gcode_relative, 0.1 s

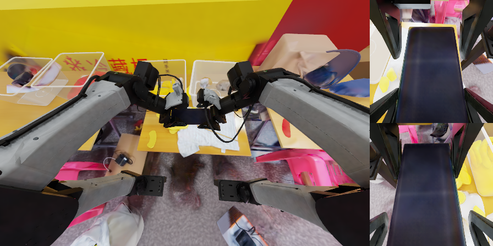R 271 -29 142, -5 77 -64, 100 4 -2, 97. L 267 39 148, 3 -76 -65, -100 -5 2, 75. Camera 57 10 509, 44 6 -90, 5 -100 -4

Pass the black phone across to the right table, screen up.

T1 G91 G1 X-0.6 Y3.0 Z-1.5 A0.0 B0.0 C0.0 S98.0
T2 G91 G1 X0.0 Y0.0 Z0.0 A0.0 B0.0 C0.0 S54.8
